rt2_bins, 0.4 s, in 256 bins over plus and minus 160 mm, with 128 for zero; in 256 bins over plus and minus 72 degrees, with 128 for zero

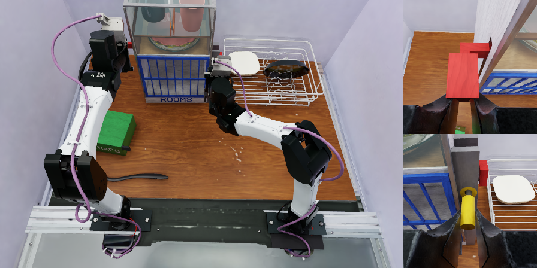R 477 -4 236, 100 2 1, 2 -100 -1, 16. L 467 304 300, 93 3 -36, 3 -100 0, 12. Camera -168 68 934, 49 -3 -87, 1 -100 5

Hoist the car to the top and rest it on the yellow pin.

0 133 128 128 128 128 128 255 128 128 128 128 128 128 255
